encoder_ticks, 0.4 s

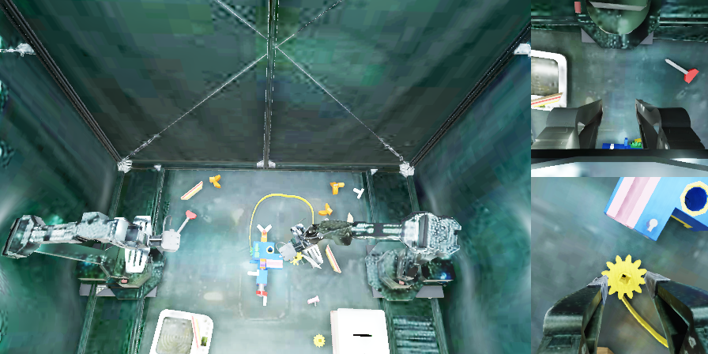R joints -16 1 38 25 36 -61, 46 -116 62, -16 31 -94, 88 47 1, 32. L joints -2 -44 26 1 103 -4, 2 337 277, 1 -8 -100, 100 2 1, 33. Camera -226 20 1231, 44 -2 -90, 1 -100 2
1864,2063,2482,2329,2456,1351,32,2022,1547,2347,2054,3216,2008,33

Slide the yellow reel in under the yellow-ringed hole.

1863,2096,2487,2350,2429,1326,32,2022,1549,2346,2054,3216,2008,34
